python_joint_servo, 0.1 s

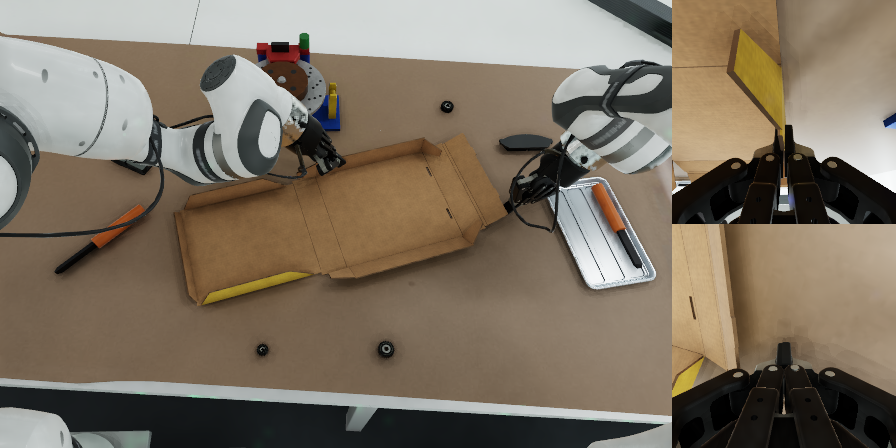R joints -4 16 0 -124 32 125 -45, 508 -351 17, -16 44 -88, 29 -84 -47, 0. L joints 1 33 -39 -114 -19 166 -115, 585 -4 37, 17 -55 -82, 96 30 0, 4. Camera -9 7 837, 49 -1 -87, 4 -100 4
right.servo_j([-0.077, 0.279, -0.001, -2.167, 0.556, 2.178, -0.781])
right.gripper.move(0.000)
left.servo_j([0.023, 0.579, -0.688, -1.993, -0.328, 2.900, -2.011])
left.gripper.move(0.004)

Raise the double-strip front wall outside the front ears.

right.servo_j([-0.078, 0.289, -0.001, -2.156, 0.562, 2.177, -0.787])
left.servo_j([0.023, 0.577, -0.684, -1.990, -0.326, 2.892, -2.013])
left.gripper.move(0.000)
